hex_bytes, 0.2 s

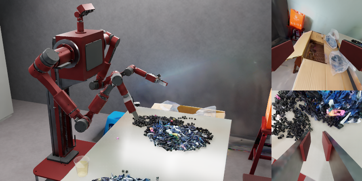R 3 763 1631, 41 91 6, 13 0 -99, 23. L 226 733 2152, 88 34 -32, -23 -28 -93, 92. Camera 849, 0 34 94, 100 0 0

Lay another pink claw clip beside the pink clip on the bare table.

9AD6328BC846807799C58800800800800800800010
